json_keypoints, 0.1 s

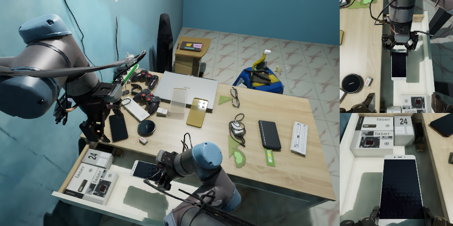R 407 105 28, 2 49 -87, 100 -3 1, 68. L 413 243 296, 0 -20 -98, -100 3 0, 88. Camera 151 7 762, 61 15 -78, 24 -97 1
{"right": {"points": [405.1, 45.4, 131.9, 363.3, 106.0, 27.2, 451.6, 103.3, 27.8]}, "left": {"points": [413.8, 267.5, 413.1, 359.7, 244.7, 295.4, 467.2, 241.9, 295.7]}}

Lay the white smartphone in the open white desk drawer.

{"right": {"points": [379.7, 20.9, 59.0, 345.2, 85.4, -42.7, 417.4, 83.9, -42.6]}, "left": {"points": [414.0, 267.5, 413.1, 359.7, 244.8, 295.5, 467.2, 242.0, 295.6]}}
